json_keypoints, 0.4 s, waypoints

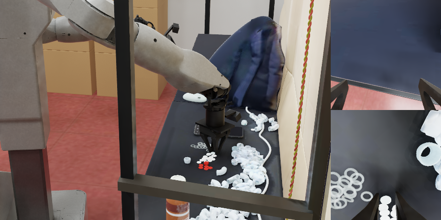R 641 -353 13, 2 0 -100, 63 -77 1, 20. L 593 280 118, 78 6 -62, -3 -99 -14, 89. Base. Camera 366 -1785 781, 8 91 -40, 100 -8 0
{"right": {"points": [637.8, -353.0, 132.9, 627.9, -337.2, 12.6, 653.5, -368.4, 13.2]}, "left": {"points": [498.7, 272.5, 192.3, 590.8, 225.7, 110.4, 594.3, 334.0, 125.4]}, "base": [0.0, 0.0, 0.000]}

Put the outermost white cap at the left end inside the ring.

{"right": {"points": [636.4, -354.1, 131.6, 627.0, -341.0, 11.6, 648.1, -366.4, 11.7]}, "left": {"points": [498.5, 272.5, 192.4, 590.6, 225.8, 110.4, 594.1, 333.9, 125.5]}, "base": [0.0, 0.0, 0.001]}
